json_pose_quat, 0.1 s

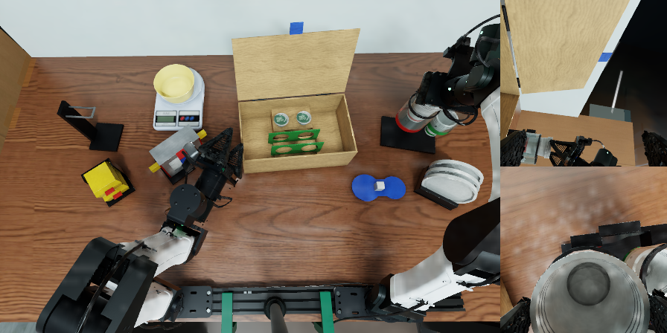R 454 -376 211, 48 -13 -87, -27 -96 0, 66. L 347 87 206, 89 -45 8, 4 24 97, 71. Camera 64 34 799, 35 3 -94, 1 -100 -3
{"right": {"position": [0.454, -0.376, 0.211], "rotation": [0.035, 0.958, -0.129, 0.255], "gripper": 0.066}, "left": {"position": [0.347, 0.087, 0.206], "rotation": [0.666, 0.535, 0.419, 0.308], "gripper": 0.071}}

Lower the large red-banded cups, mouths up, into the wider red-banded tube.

{"right": {"position": [0.454, -0.375, 0.205], "rotation": [0.034, 0.958, -0.129, 0.256], "gripper": 0.060}}
